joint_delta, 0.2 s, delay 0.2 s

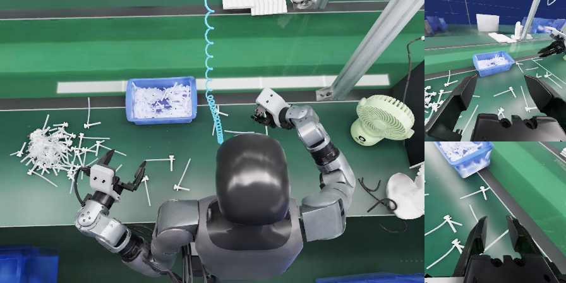R joints -45 -33 18 -18 12 67 44, 320 -60 78, 41 57 -71, 82 -57 1, 33. L joints 11 18 78 -41 -23 51 -83, 156 280 168, 90 -36 -25, -36 -93 6, 82. Camera -55 74 965, 31 0 -95, 0 -100 0

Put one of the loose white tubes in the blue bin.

R325459747616478401668487
